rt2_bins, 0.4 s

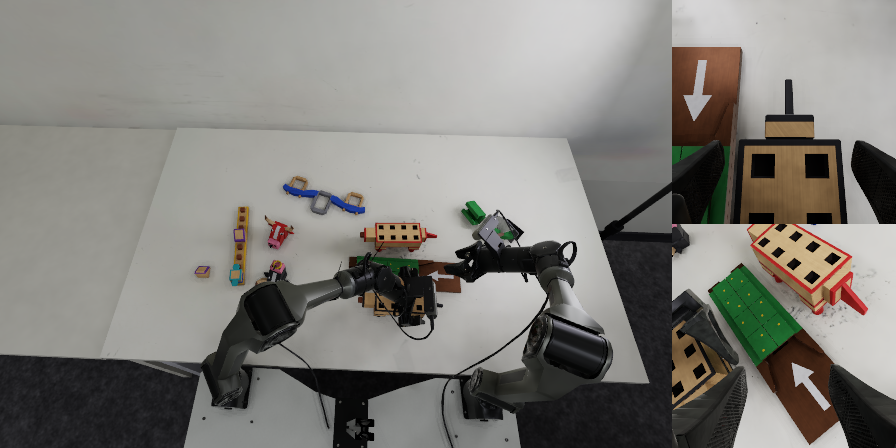R 299 -247 127, 25 64 -73, 77 -59 -25, 59. L 205 -160 67, -1 -59 -81, -100 2 -1, 92. Camera -81 34 996, 48 3 -88, 4 -100 -1

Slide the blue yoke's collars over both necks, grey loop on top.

0 128 128 128 128 128 128 103 127 128 127 129 130 127 20
